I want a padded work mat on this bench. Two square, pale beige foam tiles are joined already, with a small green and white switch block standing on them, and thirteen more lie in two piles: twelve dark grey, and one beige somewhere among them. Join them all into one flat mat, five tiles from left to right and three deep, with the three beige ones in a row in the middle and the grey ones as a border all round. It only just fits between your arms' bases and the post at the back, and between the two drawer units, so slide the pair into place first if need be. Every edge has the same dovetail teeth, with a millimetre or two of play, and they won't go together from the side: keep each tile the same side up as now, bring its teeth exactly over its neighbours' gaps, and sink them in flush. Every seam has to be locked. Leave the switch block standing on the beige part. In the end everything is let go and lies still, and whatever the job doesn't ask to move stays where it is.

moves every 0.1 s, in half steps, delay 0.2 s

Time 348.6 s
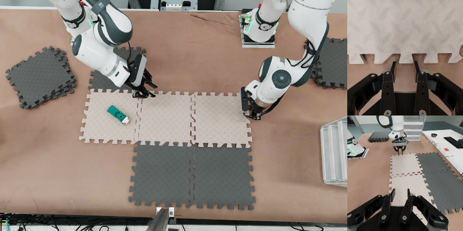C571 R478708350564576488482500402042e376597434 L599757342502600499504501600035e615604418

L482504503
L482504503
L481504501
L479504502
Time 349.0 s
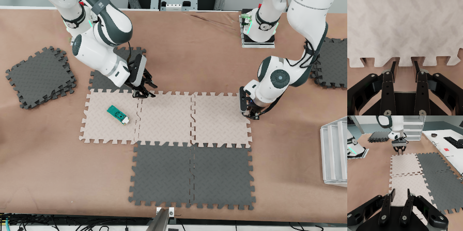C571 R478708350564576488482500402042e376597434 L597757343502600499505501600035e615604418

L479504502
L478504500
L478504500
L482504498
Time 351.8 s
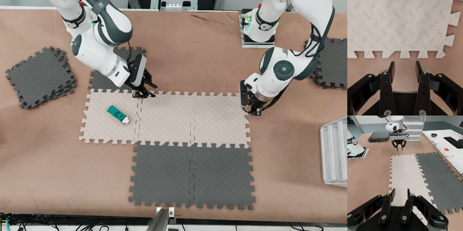C571 R478708350564576488482500402042e376597434 L594743343501600499504501600042e616597428

L499504498
L499504498
L499504498
R497500499e498500501 L499504498
R495500498502502499500e497500499 L499504498
R491502495504504500500e497500499 L499504498
R486504491506508500500e497500499 L499504498
R478506487511514500500e495500498 L499504498
R473508485515518500500e495500498 L499504498
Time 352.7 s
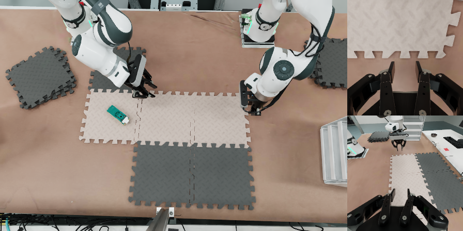C571 R478709350564576488482500402042e376597434 L594744343501600498504501600042e616597428

R467510483518522502500e495500498 L499504498
R462510481520526503500e493500498
R457512478523528504500e493500498
R450516477523530504500e490500497
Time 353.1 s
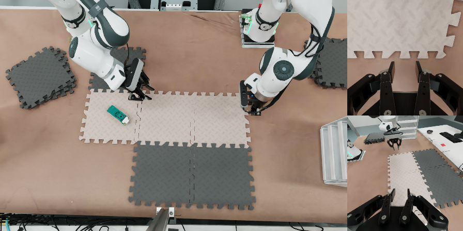C571 R474710347563576487473506404042e375597434 L594744343501600499504501600042e616598428

R443518475526532505500e490500497
R438520475527536504500e488500496 L499498496
R431522473528538506500e488500496 L499498496
R427524473530542505500e488500496 L499498496
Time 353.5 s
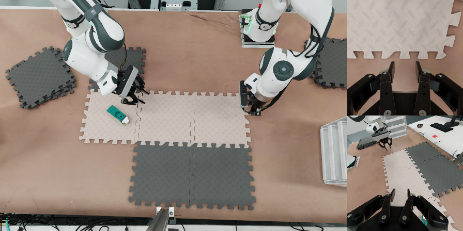C571 R467712343561578486459516410042e375597434 L594744344501600499504501600042e616598427

R422524473531544507500e488500496 L499498496
R419526474533546506500e486500497
R415526476533550506500e486500497
R411526475535552506500e484500498
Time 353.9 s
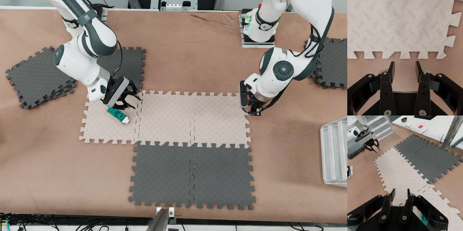C571 R457714338557581485440527425042e373597433 L594744343501600498504502600042e616598427

R405528477535554508500e484500498
R401528479535556508500e484500498
R398528480535560508500e484500498
R394528482535562508500e484500498
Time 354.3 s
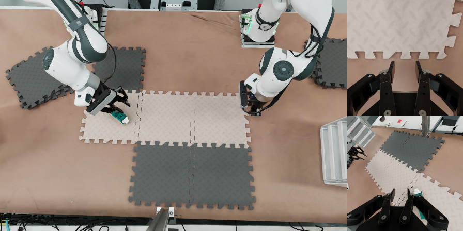C571 R443718334551585484422537449042e371597433 L594744343501600498504502600042e616598427

R391530485535564508500e482500498
R388530488535564508500e481500497
R387530491535566508500e481500497
R384530494533568508500e482500498
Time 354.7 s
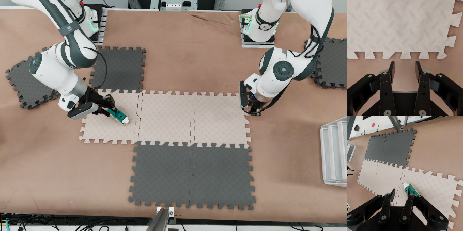C571 R428721330544588483410541483042e369597433 L594744343501600498504502600042e616598427

R383528497533570508500e482500498
R380528502532570509500e482500498
R379528505532572509500e483500500
R378526507530572510500e483500500
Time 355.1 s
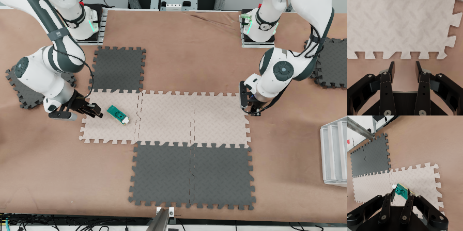C571 R410724328536592484411539522042e367597433 L594744343501600498504502600042e616598427

R378526512530574512500e482500498
R379526516529574512500e482500498
R378524518528574511500e482500498
R380524522526574511500e483500500
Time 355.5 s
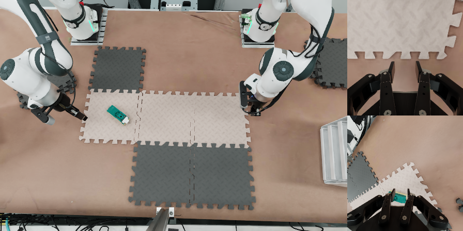C571 R392727328527595486425530559042e364597433 L594744343501600498504502600042e616598427

R378524524524574512500e483500500
R382522527524572512500e483500500
R385520530522572513500e483500500
R387520534520570513500e483500500
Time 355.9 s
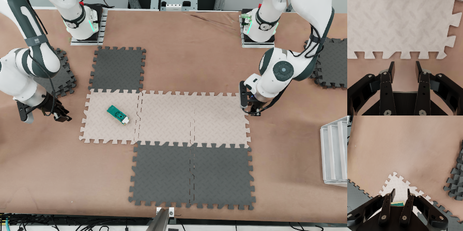C571 R374729330519598490453518587042e362596434 L594744343501600499504501600042e616598427

R389518535519570514500e484500502
R393518538519568514500e484500502
R395516539519568514500e486500501
R398514540517566515500e486500501
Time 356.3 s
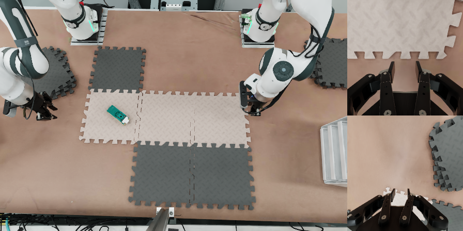C571 R357730334512599494488508599042e359596434 L594744343501600499504501600042e616598427

R402514541515562516500e486500501
R407512541513560516500e486500501
R411512542513558516500e488500503
R416512542513554516500e488500503
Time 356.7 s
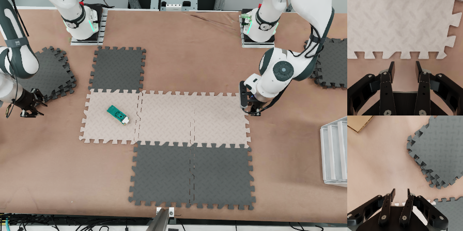C571 R342731339505600498522500597042e357596435 L594744343501600499504501600042e616598427

R420510542511552517500e488500503
R426510540510548515500e490500502
R432510540510544515500e490500502
R437508538508540514500e490500502
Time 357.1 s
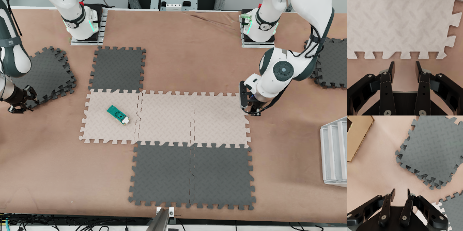C571 R330732345500600503550498587042e356595436 L594744343501600499504501600042e616598427

R442508534508536514500e492500501
R448508531508532514500e492500501
R453506529507528512500e494500500
R459506527505524513500e494500500
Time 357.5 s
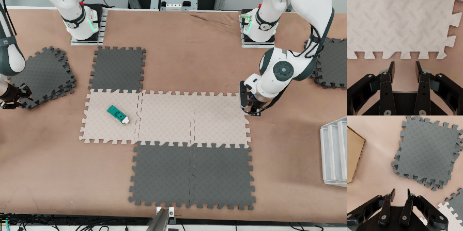C571 R322732349497600506567497574042e354595437 L594744343501600499504501600042e616598427

R464506523504518511500e496500500
R471508520504514511500e496500500
R481508516504508509500e497502499
R487508511506504509500e499502496
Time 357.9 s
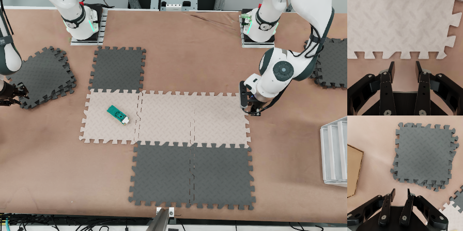C571 R316732352495600508576498565042e354595437 L594744343501600499504501600042e616598427

R490508508505502507500
R490506506503500507500
R489506504503498507500
R489506504503498507500
